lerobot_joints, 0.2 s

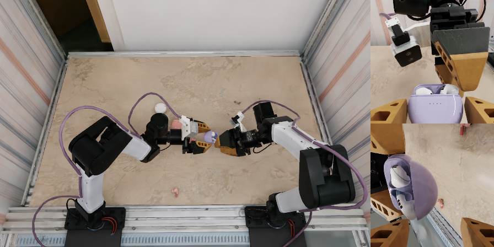R joints 9 83 42 -39 -61 13, 214 -125 117, -5 87 -49, -1 -49 -87, 44. L joints -42 113 41 64 47 4, 247 -82 130, 2 -100 -10, -100 -2 0, 49. Camera -167 -7 962, 49 0 -87, -1 -100 -1
{"right_j1.pos": 8.8, "right_j2.pos": 83.2, "right_j3.pos": 41.9, "right_j4.pos": -38.9, "right_j5.pos": -60.6, "right_j6.pos": 13.1, "right_grip.pos": 48, "left_j1.pos": -42.1, "left_j2.pos": 112.7, "left_j3.pos": 40.8, "left_j4.pos": 64.1, "left_j5.pos": 46.8, "left_j6.pos": 3.8, "left_grip.pos": 53}

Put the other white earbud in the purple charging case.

{"right_j1.pos": 8.7, "right_j2.pos": 83.8, "right_j3.pos": 42.8, "right_j4.pos": -38.7, "right_j5.pos": -59.5, "right_j6.pos": 13.9, "right_grip.pos": 47, "left_j1.pos": -42.1, "left_j2.pos": 112.7, "left_j3.pos": 40.8, "left_j4.pos": 64.1, "left_j5.pos": 46.8, "left_j6.pos": 3.8, "left_grip.pos": 6}
